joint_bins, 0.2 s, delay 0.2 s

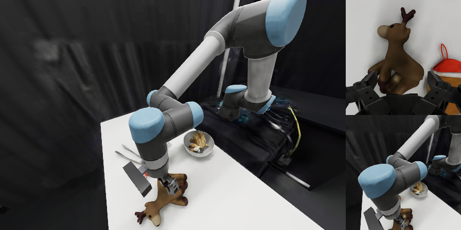R joints -177 -55 88 -123 -90 -14, 664 173 107, 0 1 -100, 30 -96 -1, 85. Camera 698 354 524, -40 -72 -56, -85 52 -6

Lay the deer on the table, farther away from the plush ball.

129 130 126 128 128 128 255
